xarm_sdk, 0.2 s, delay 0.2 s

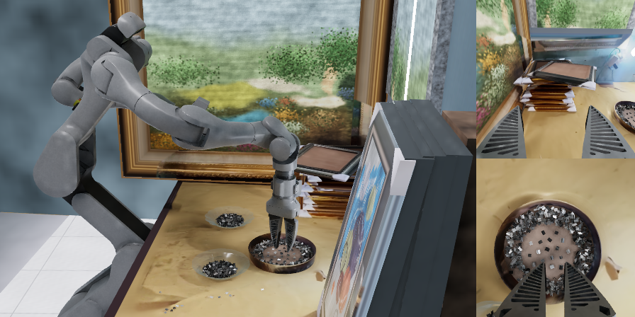R 533 -192 56, 1 0 -100, 91 -41 0, 35. L 339 255 261, 93 -1 -37, -1 -100 1, 119. Camera 548 -1768 924, -9 93 -34, 99 10 0
right.set_servo_cartesian([533.4, -192.5, 56.2, 179.8, -0.4, 65.9])
right.set_gripper_position(245)
left.set_servo_cartesian([339.2, 255.1, 261.0, 178.2, -68.0, 1.2])
left.set_gripper_position(840)

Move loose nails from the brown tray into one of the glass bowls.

right.set_servo_cartesian([535.7, -190.4, 46.4, 179.8, -0.3, 66.1])
right.set_gripper_position(255)
left.set_gripper_position(839)
